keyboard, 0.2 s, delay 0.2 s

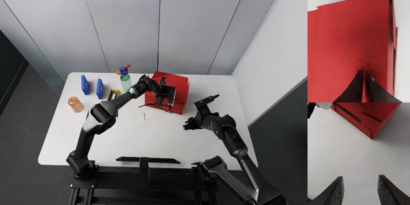R 188 720 343, -21 84 51, 92 0 39, 40. L 82 820 546, 48 83 29, -12 39 -91, 0. Camera 978, 0 86 51, 100 0 0

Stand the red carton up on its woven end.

L> a4 f1 s16 i2 e1 j4
